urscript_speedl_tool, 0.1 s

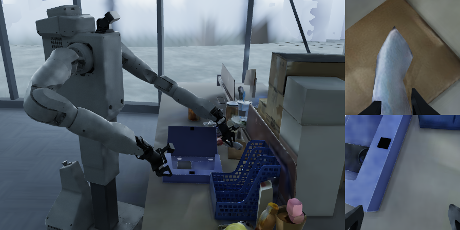R -24 739 1285, 60 72 36, 26 26 -93, 89. L 381 838 1741, 45 77 -46, -71 -1 -70, 26. Base. Head 19 55. Camera 884, 0 34 94, 100 0 0

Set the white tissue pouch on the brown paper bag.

speedl(in_tool([0.000, 0.000, 0.000, 0.00, 0.00, 0.00]), a=5) # right
rq_move(2) # right
speedl(in_tool([-0.028, -0.009, 0.037, 0.00, 0.00, 0.00]), a=5) # left
rq_move(210) # left
set_base([0.000, 0.000, 0.00])
set_head([0.00, 0.00])
